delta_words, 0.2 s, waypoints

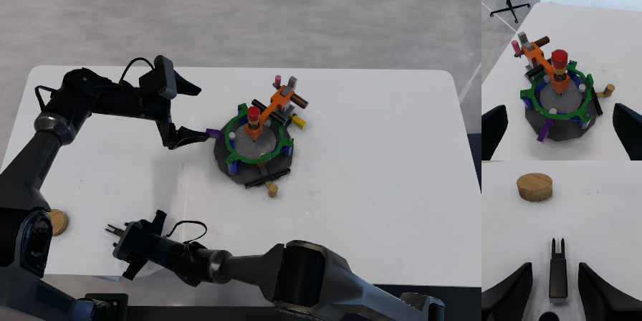R -272 831 176, -79 50 35, 40 0 92, 41. L -93 627 373, 80 57 16, 20 0 -98, 99. Camera 852, -1 92 40, 100 1 0

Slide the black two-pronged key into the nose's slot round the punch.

R up 2 tipaway 0 close 41 L right 1 near 1 cw 1 open 1
